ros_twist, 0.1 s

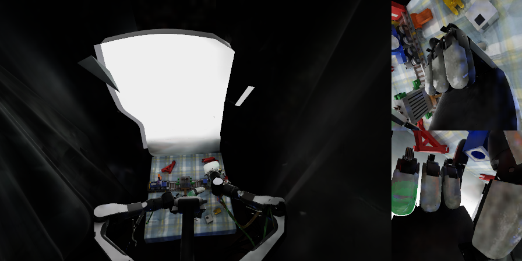R 497 -117 63, -2 50 -86, -100 -1 2, 29, tips 53 105 65, 60 52 70, 27 85 -6, 44 78 -15, 57 75 -29. L 375 -73 102, 79 -59 -14, -25 -11 -96, 89, tips 32 -132 74, 37 -16 84, 19 -77 4, 34 -75 -9, 48 -74 -22. Camera -47 -45 1183, 64 0 -77, -3 -100 -3

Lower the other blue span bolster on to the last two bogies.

right_twist: {linear: {x: 0.000, y: -0.003, z: -0.030}, angular: {x: 0.00, y: 0.00, z: 0.00}}
right_gripper: {position: 0.012}
right_thumb: {thumb_x: 0.000, thumb_y: 0.000, thumb_z: 0.000}
right_index: {index_x: 0.000, index_y: 0.000, index_z: 0.000}
right_middle: {middle_x: 0.000, middle_y: 0.000, middle_z: 0.000}
right_ring: {ring_x: 0.000, ring_y: 0.000, ring_z: 0.000}
right_little: {little_x: 0.000, little_y: 0.000, little_z: 0.000}
left_twist: {linear: {x: 0.000, y: 0.000, z: 0.000}, angular: {x: 0.00, y: 0.00, z: 0.00}}
left_gripper: {position: 0.095}
left_thumb: {thumb_x: 0.000, thumb_y: 0.000, thumb_z: 0.000}
left_index: {index_x: 0.000, index_y: 0.000, index_z: 0.000}
left_middle: {middle_x: 0.000, middle_y: 0.000, middle_z: 0.000}
left_ring: {ring_x: 0.000, ring_y: 0.000, ring_z: 0.000}
left_little: {little_x: 0.000, little_y: 0.000, little_z: 0.000}
